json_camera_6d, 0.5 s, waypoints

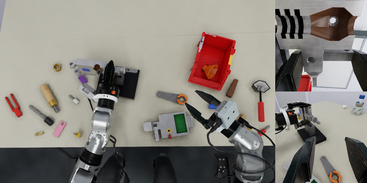R 151 21 653, -73 -61 29, 67 -71 20, 41. L -77 -72 744, 14 -95 27, -2 -28 -96, 61. Camera 823, 0 -26 -97
{"right": {"position": [0.151, 0.021, 0.653], "rotation": [-0.086, -0.338, -0.937, 0.674, -0.712, 0.196], "gripper": 0.041}, "left": {"position": [-0.077, -0.072, 0.744], "rotation": [-0.990, -0.126, 0.061, -0.024, -0.276, -0.961], "gripper": 0.061}}

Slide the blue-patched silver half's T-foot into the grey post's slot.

{"right": {"position": [0.151, 0.021, 0.653], "rotation": [-0.085, -0.338, -0.937, 0.674, -0.713, 0.196], "gripper": 0.040}, "left": {"position": [-0.067, -0.066, 0.744], "rotation": [-0.986, -0.164, 0.041, 0.005, -0.268, -0.964], "gripper": 0.046}}
